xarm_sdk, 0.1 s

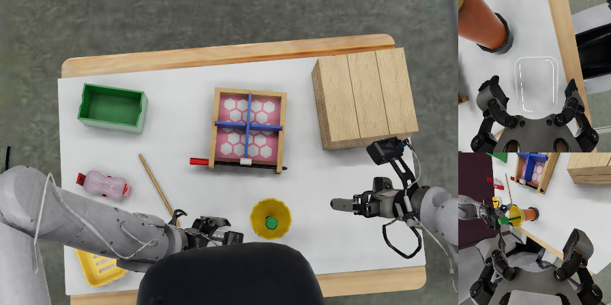R 279 -254 190, 26 63 -73, 22 -77 -60, 120. L 195 14 27, -9 -57 -82, -97 24 -5, 120. Camera 186 -9 1345, 17 -1 -99, -8 -100 0
right.set_servo_cartesian([279.2, -253.5, 190.0, -140.7, -20.0, 0.0])
right.set_gripper_position(843)
left.set_servo_cartesian([195.4, 14.1, 27.1, -176.3, -34.8, -105.7])
left.set_gripper_position(847)

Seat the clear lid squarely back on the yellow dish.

right.set_servo_cartesian([279.0, -253.4, 189.9, -140.7, -20.1, 0.0])
right.set_gripper_position(850)
left.set_servo_cartesian([193.6, 10.4, 19.1, -176.5, -34.8, -105.8])
left.set_gripper_position(848)
